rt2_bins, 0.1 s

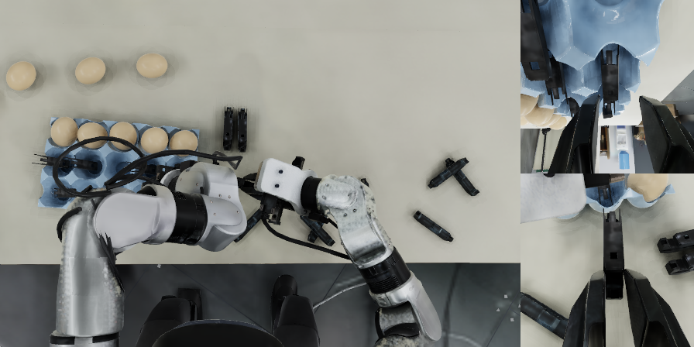R 275 -32 43, 20 79 -57, 97 -25 -1, 14. L 246 123 61, 1 58 -81, -100 4 1, 29. Camera 152 -2 864, 17 -6 -98, 0 -100 6

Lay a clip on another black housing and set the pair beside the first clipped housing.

0 128 128 128 128 128 128 255 129 128 128 128 127 127 166
